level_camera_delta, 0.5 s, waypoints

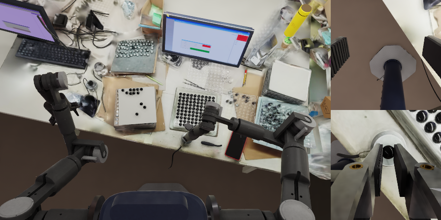R 105 1264 351, -14 98 16, 77 0 63, 13. L -458 1157 401, -1 100 -7, 75 6 66, 75. Camera 1356, -1 93 36, 100 1 0

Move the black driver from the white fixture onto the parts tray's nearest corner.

R500473500500500500495 L500500500
